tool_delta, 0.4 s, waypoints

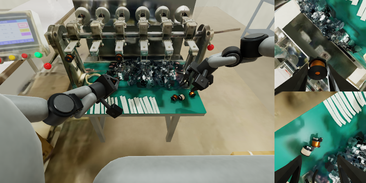R 210 404 427, -43 90 6, -79 -41 46, 53. L -94 357 397, 42 39 82, -71 71 2, 29. Base. Camera 534, -1 71 70, 100 1 0

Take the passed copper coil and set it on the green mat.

R513512496495510517501 L512489508503515494471
